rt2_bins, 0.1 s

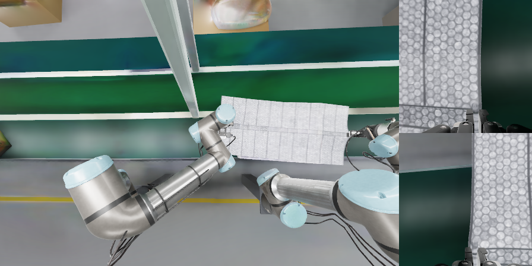R 370 -779 86, 0 0 -100, 9 100 0, 9. L 435 -72 87, 0 0 -100, 8 100 0, 9. Camera 306 2 985, 9 5 -99, -1 -100 -5

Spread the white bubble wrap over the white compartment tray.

0 128 128 127 128 128 128 255 128 128 127 128 128 128 254
